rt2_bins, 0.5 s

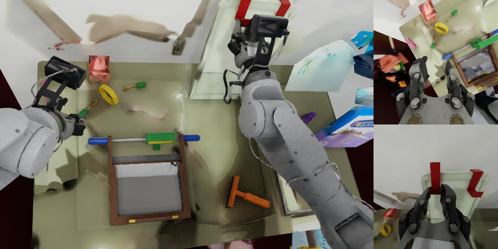R 626 -132 309, 100 3 -4, 3 -100 -4, 25. L 448 253 176, 52 -25 -82, -43 -91 0, 41. Camera 157 193 866, 35 -26 -90, -10 -97 24

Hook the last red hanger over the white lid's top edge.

0 140 128 128 128 128 128 255 128 128 128 128 128 128 171
